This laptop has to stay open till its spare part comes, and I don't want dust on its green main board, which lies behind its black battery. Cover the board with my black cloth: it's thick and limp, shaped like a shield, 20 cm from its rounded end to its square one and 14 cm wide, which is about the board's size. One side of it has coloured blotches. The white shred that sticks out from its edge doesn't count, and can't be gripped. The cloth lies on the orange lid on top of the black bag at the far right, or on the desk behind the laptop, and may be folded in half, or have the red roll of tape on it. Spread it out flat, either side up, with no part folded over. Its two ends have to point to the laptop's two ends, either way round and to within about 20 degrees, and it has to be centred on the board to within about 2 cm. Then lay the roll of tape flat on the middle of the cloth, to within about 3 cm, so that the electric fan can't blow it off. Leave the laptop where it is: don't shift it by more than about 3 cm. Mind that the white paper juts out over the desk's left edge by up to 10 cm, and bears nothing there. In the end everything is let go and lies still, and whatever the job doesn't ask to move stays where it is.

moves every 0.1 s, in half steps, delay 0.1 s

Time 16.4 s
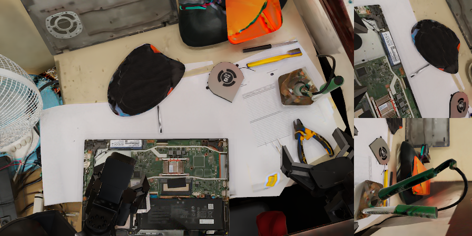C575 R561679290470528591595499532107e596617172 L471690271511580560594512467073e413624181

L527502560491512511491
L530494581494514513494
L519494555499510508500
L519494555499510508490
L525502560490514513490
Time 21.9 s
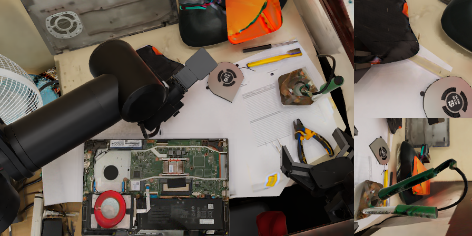C575 R561679290470528591595499532107e596617172 L489700313502594535566525429010e431618253

L502442482502528500491
L508460469502532502491
L513472461502536500491
L517482450500536500491
L517484448502536502491
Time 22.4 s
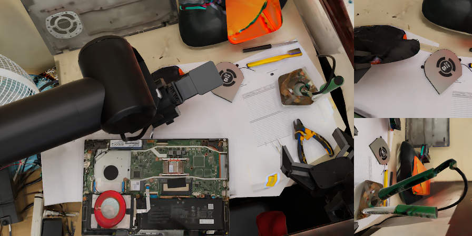C575 R561679290470528591595499532107e596617172 L492689306512593534543525413010e422608255

L519484446502536502491e479460507
L519484446500536500491e481460508
L517484450500536500491
L517486448500536500491
L515490445502536500491
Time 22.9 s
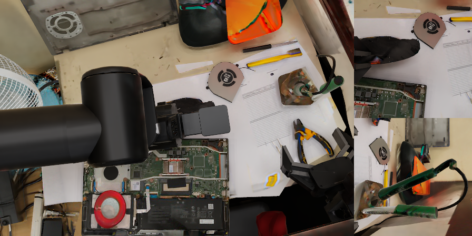C575 R561679290470528591595499532107e596617172 L497685292523593528513525404010e417599256

L511492445502536502491
L508500437500524502491
L505506434500512500491
L502508450500506500491
L498514449
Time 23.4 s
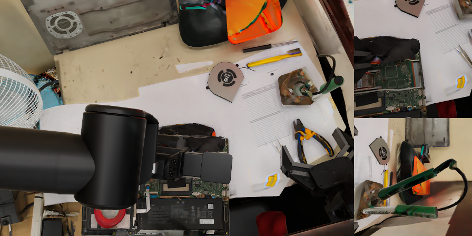C575 R561679290470528591595499532107e596617172 L500684277528593523492526404010e415595256

L498520441
L496522439
L497526449e495534475
L497528457e497532477
L497528457
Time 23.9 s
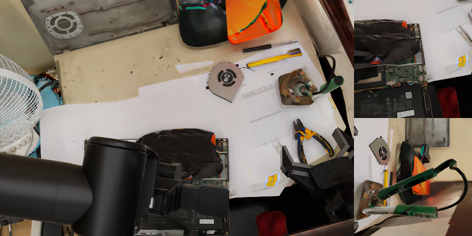C575 R561679290470528591595499532107e596617172 L499690264528593523491527404010e414602251

L499518476
L498516482
L500516486
L500516484
L500514488
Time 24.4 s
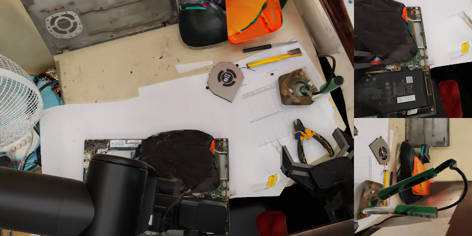C575 R561679290470528591595499532107e596617172 L498694259528593523491526404010e414605249

L500512488
L500512488
L501512490
L501512490
L501508492
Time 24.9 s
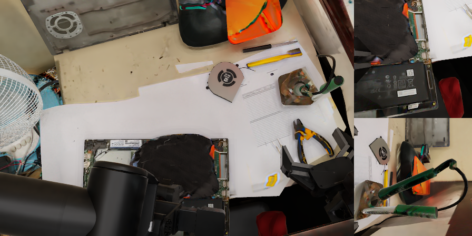C575 R561679290470528591595499532107e596617172 L498697256528593523491526404010e414607248

L502504496
L502500500
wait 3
L502498500500500500514
L502496500500500500506
L502496500500500500518
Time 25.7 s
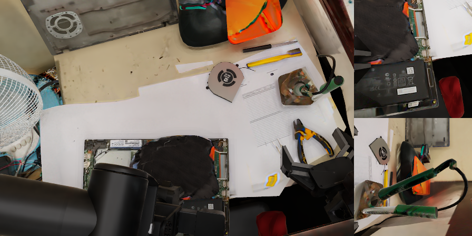C575 R561679290470528591595499532107e596617172 L498697256528593523491526404017e414607248

L500496500500500500513
L499468494500500500516
L497438490500500500509
L491442493502492496512
L479460493503482492508
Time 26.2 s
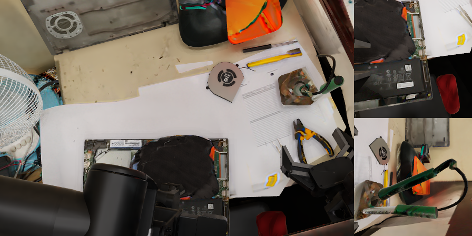C575 R561679290470528591595499532107e596617172 L497688254528593524493527404038e411606244

L472482486500474488511
L473494488500468486507
L469502488500466486510
L468504486500466486507
L464506485500466486510
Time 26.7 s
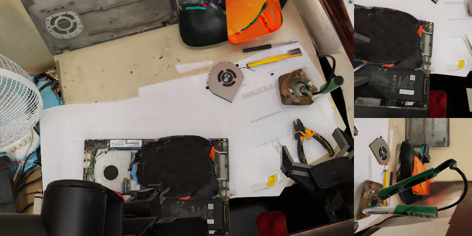C575 R561679290470528591595499532107e596617172 L490686252532589534523527407053e400605228

L464506483500466486507
L462508481500466488510
L462508481500466488507
L462508483500466486510
L460510483500466486507
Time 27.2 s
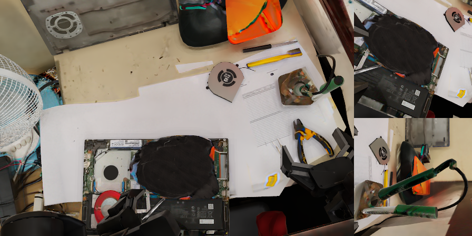C575 R561679290470528591595499532107e596617172 L482686249532583546555523420067e393600210

L460510483498466488510
L460510481498466488507
L462510483500466486510
L460512481500466488507
L460510481500466488510
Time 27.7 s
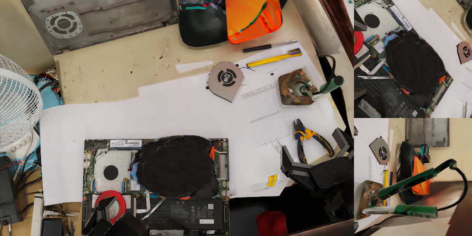C575 R561679290470528591595499532107e596617172 L473687247528579555578515439080e391594199

L462510479500466486507
L476508485497480494505
L480508485497484496507
L479504493501480492506
L476508487499480492500
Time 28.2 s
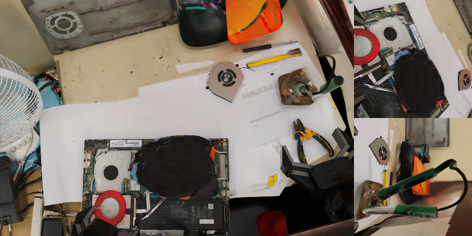C575 R561679290470528591595499532107e596617172 L467688245521576561591507459091e390592194

L485506490499488496500
L487506490498490498506
L487504494501488496506
L485504492499488496505
L487504492499488494500
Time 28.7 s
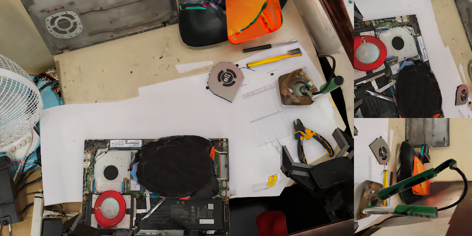C575 R561679290470528591595499532107e596617172 L463689243517575564596502472099e391592192

L485504492501488494500
L487506492498490498500
L493504493
L500502498
hold
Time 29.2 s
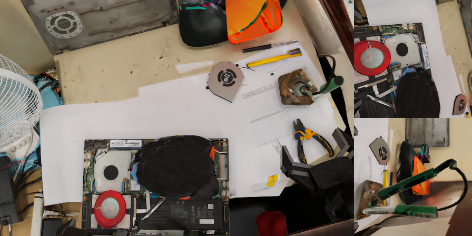C575 R561679290470528591595499532107e596617172 L460689242515575565598500478100e391593192

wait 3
L501518520
L505530537
L505520539
L504518531
L503522527
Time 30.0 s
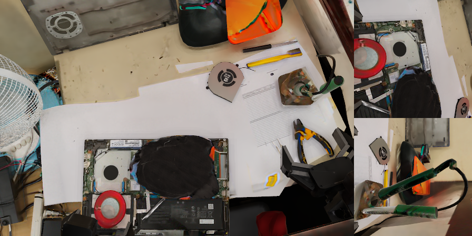C575 R561679290470528591595499532107e596617172 L461695248514575564598500479100e392597196

L503518527
L503514523
L502508516
L502508512502502500494
L501510510502502500494
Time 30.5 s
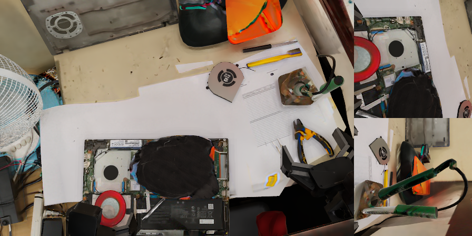C575 R561679290470528591595499532107e596617172 L462698251514575565598500478099e393600199

L501510510
L501510510
L503510508
L503508506
L501504504500500498464
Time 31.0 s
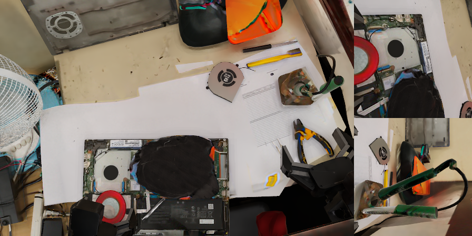C575 R561679290470528591595499532107e596617172 L462701253515575565597500478094e394602200

L502500502500500498464
L502498502500500500474
L500498502500500500489
L500498502500500500489
L500500502500500500489
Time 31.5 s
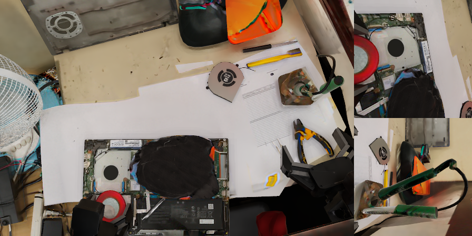C575 R561679290470528591595499532107e596617172 L462702253515575565598500478070e394602200

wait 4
L507470507
L515440512
L529432524
L539438529
L552464537
L561488542
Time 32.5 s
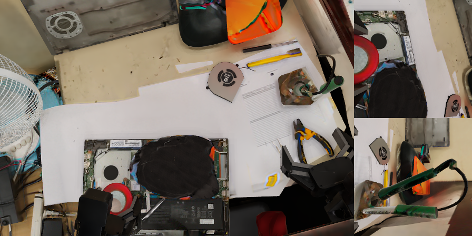C575 R561679290470528591595499532107e596617172 L468689257514575564598500478070e393600201

L557498540
L555502539
L557504540e534552535
L555502539e535548529
L554506535
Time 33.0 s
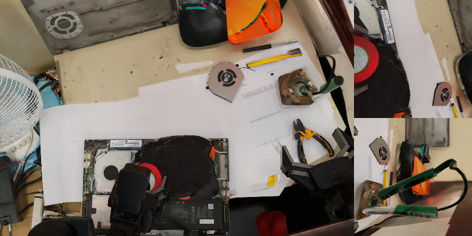C575 R561679290470528591595499532107e596617172 L485689268515575565597500478070e400613213

L552508533
L546506530
L531502524
L522508517
L519516512
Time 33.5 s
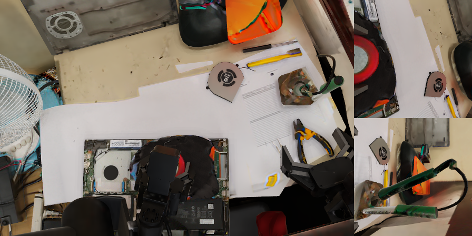C575 R561679290470528591595499532107e596617172 L495691275515575565597499478070e408620220

L515516510
L511512507
L506512503
L504514499e507512489
L502516496e507510489
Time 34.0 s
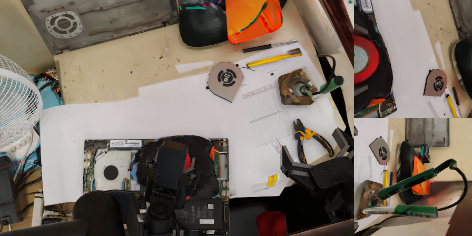C575 R561679290470528591595499532107e596617172 L497694277515575565597500478070e411623222

L502516496
L502514498
L502508496
L501504496
L501504496
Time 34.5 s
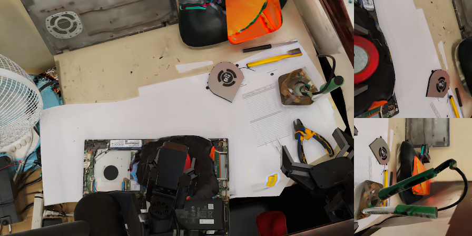C575 R561679290470528591595499532107e596617172 L497697277515574565598500478070e412624221

L501502496
L501502496
L501502496
L501502496
L501502496
L501502496
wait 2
L500502498500500500514
L500502498500500500506
hold
L499496506
L499496506
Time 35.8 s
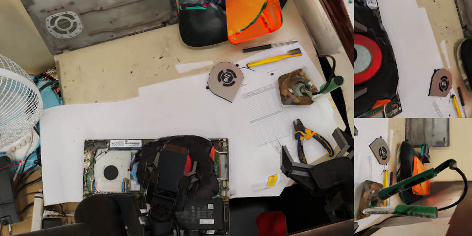C575 R561679290470528591595499532107e596617172 L497698276515575564597500478076e412625220

L499496506
L499498504
L499498504502500500516
L500498502500500500516
L500500500500500500511
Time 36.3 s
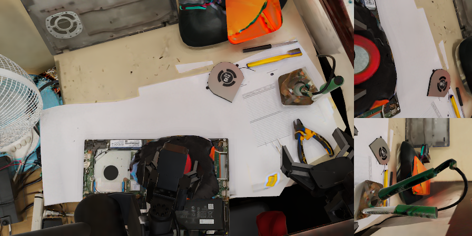C575 R561679290470528591595499532107e596617172 L497697276515574565598500478085e412624220

hold
hold
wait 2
L495460491
L490416483
L468414470
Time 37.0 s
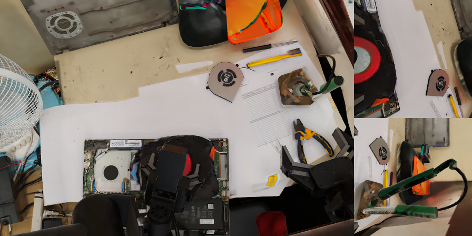C575 R561679290470528591595499532107e596617172 L496692275515575565598500478091e409622219

L445430459
L438456452
L445468459e458448438
L452474464e467452441
L471484474
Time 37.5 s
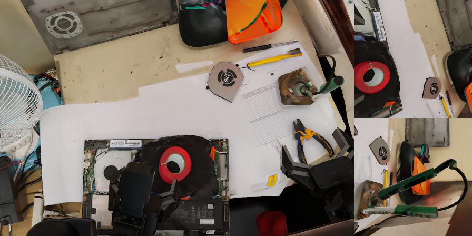C575 R561679290470528591595499532107e596617172 L482677264515574565597500478091e397608208

L478488481
L476486481
L475490479
L482492482
L486492486
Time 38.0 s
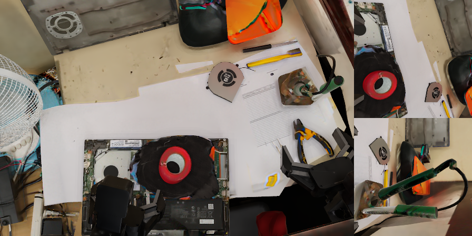C575 R561679290470528591595499532107e596617172 L476674260515574565598500478091e393600201

L489494489
L489494489
L491496489
L491496491
L491496491
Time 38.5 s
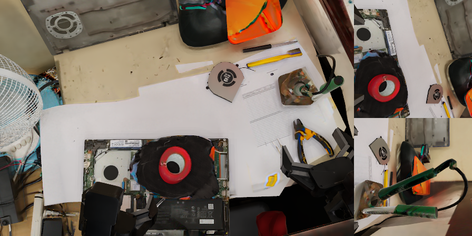C575 R561679290470528591595499532107e596617172 L473673258515574565598500478091e391596198

L495496493
L499498496
hold
hold
hold
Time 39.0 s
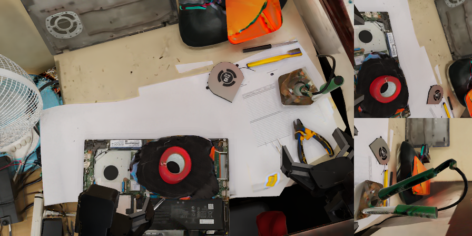C575 R561679290470528591595499532107e596617172 L473672257515574565598500478091e391594197

hold
hold
hold
hold
hold
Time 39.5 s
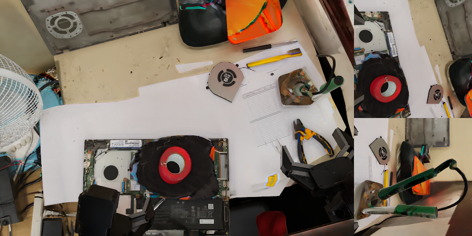C575 R561679290470528591595499532107e596617172 L473672257515574565598500478091e391594196

hold
hold
hold
hold
hold
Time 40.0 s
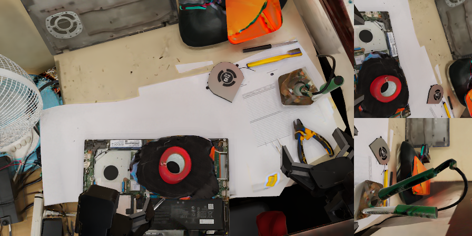C575 R561679290470528591595499532107e596617172 L473672257515574565598500478091e391594196

done
